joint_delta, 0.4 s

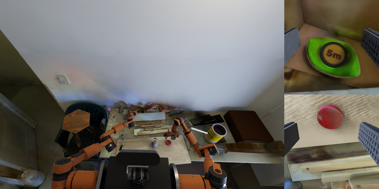R joints 143 -68 -124 -91 49 122 -141, 409 -281 123, 0 -1 -100, 1 100 -1, 71. L joints -128 -108 140 -26 29 33 -79, 782 85 43, 73 -9 -67, 0 -99 14, 70. Camera -80 -14 1319, 66 1 -75, 3 -100 1

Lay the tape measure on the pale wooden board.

R500500500500500500500502 L496508547518484483461502
